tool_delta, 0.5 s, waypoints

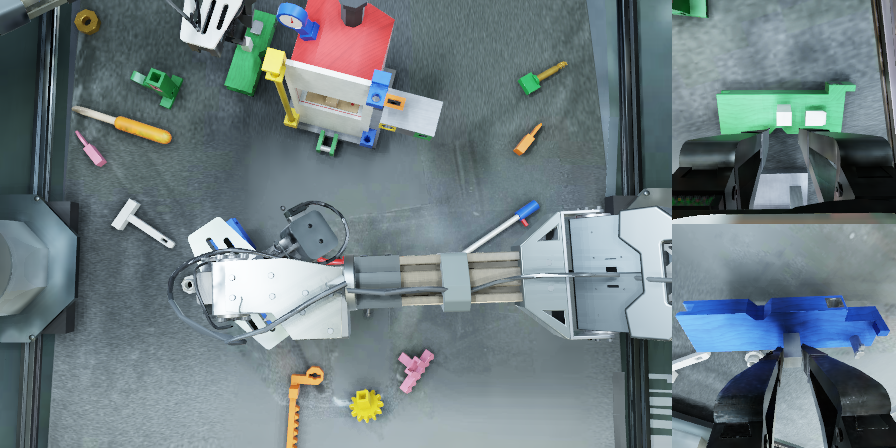R -123 634 -27, -13 99 -2, 58 6 -82, 13. L -136 646 316, 0 100 0, 29 -1 96, 21. Camera 719, -1 100 8, 100 1 0

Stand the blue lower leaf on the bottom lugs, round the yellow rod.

R591485473523581461487 L500500500500500500501
